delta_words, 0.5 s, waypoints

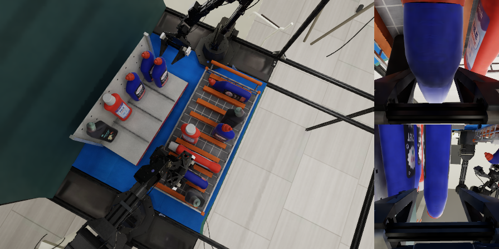R -92 863 503, -50 19 -85, 86 4 -50, 60. L 3 882 -30, 38 90 -23, 52 0 85, 44. Camera 1029, 0 98 21, 100 0 0

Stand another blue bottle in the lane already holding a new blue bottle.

R right 5 up 96 near 27 tipaway 6 ccw 9 tipleft 1 open 1 L left 28 up 45 away 36 tipaway 15 cw 11 tipleft 6 close 44
